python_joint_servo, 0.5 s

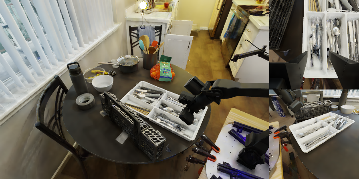R joints 5 80 58 -42 0 -1, 327 33 141, 43 5 -90, 11 -99 0, 48. Camera 191 550 721, 51 -56 -65, -75 -66 -2
arm.servo_j([0.095, 1.404, 1.006, -0.727, -0.007, -0.014])
arm.gripper.move(0.048)

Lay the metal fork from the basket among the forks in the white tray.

finish()
